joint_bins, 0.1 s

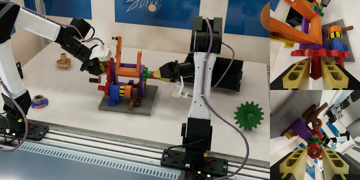R joints 5 127 87 -83 -74 95, 318 -110 116, -25 94 -23, -78 -6 63, 30. L joints -24 83 47 -14 28 61, 301 86 121, 34 -65 -68, -92 -7 -39, 22. Camera -816 -344 756, 82 23 -52, 27 -96 0

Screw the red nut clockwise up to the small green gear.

129 128 128 128 128 128 152 128 128 128 128 128 128 0
